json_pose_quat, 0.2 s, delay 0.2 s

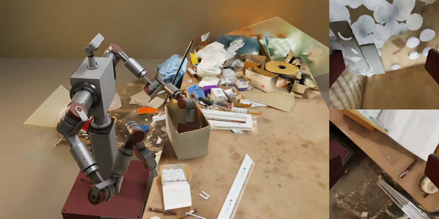R 399 -423 176, 29 1 -96, 63 -76 18, 84. L 580 -67 30, -5 -46 -89, 99 -11 0, 83. Camera 584 -1497 1311, -9 82 -56, 99 10 0
{"right": {"position": [0.399, -0.423, 0.176], "rotation": [0.044, 0.927, 0.344, 0.140], "gripper": 0.084}, "left": {"position": [0.580, -0.067, 0.030], "rotation": [0.160, 0.722, 0.649, -0.176], "gripper": 0.083}}

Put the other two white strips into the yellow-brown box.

{"left": {"position": [0.581, -0.067, 0.026], "rotation": [0.161, 0.724, 0.648, -0.175]}}
